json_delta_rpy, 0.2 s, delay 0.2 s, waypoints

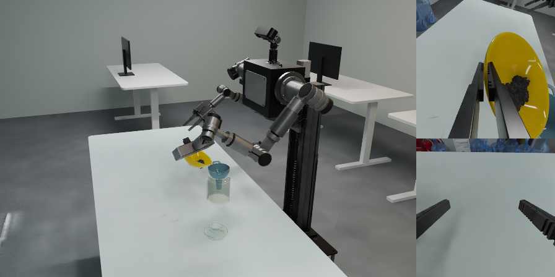R 316 -398 187, 80 1 -60, 0 -100 -1, 92. L 498 138 241, 5 -83 -56, -97 -18 18, 5. Camera 953 1673 902, -33 -88 -34, -94 35 0

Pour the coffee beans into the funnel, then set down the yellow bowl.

{"right": {"position": {"x": 1.1, "y": 1.7, "z": 0.9}}, "left": {"position": {"x": -10.1, "y": 2.1, "z": 6.1}, "rotation": {"roll": 0.0, "pitch": -1.5, "yaw": -3.0}, "grip": 0.00}}
